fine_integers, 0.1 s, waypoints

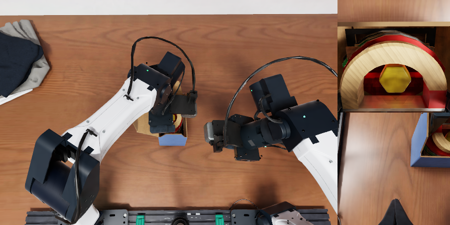R 192 -97 193, -2 55 -83, 100 3 0, 0. L 299 39 104, 2 -15 -99, -100 -3 -1, 82. Camera 61 32 795, 34 0 -94, 0 -100 0
19209,-9705,19338,-18554,-19130,-5532,0,29942,3927,10375,21761,-21175,1829,8185

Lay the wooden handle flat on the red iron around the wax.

19210,-9703,19348,-18610,-19057,-5538,0,29901,3903,8723,21711,-21068,1237,7514
